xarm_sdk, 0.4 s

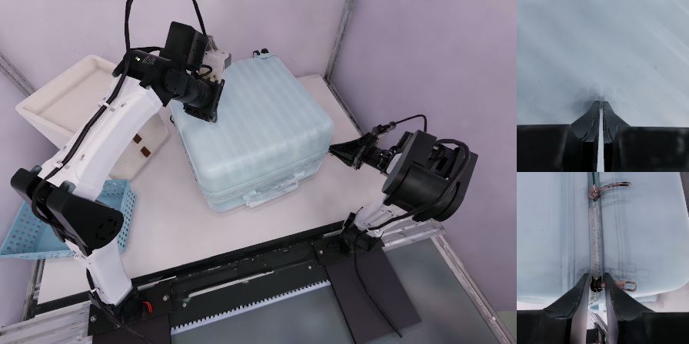R 263 -353 129, 84 53 -12, -1 -20 -98, 13. L 360 -8 265, 49 -42 -77, -66 -75 0, 0. Camera -116 3 720, 51 -15 -85, -27 -96 0
right.set_servo_cartesian([262.5, -352.9, 129.4, -97.0, -9.4, -56.4])
right.set_gripper_position(127)
left.set_servo_cartesian([360.1, -8.4, 265.3, -179.7, -40.0, -41.3])
left.set_gripper_position(0)

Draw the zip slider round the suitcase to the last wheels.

right.set_servo_cartesian([232.5, -323.8, 135.8, -94.7, -2.4, -56.0])
right.set_gripper_position(70)
left.set_servo_cartesian([349.9, 0.4, 238.7, -179.8, -34.0, -41.2])
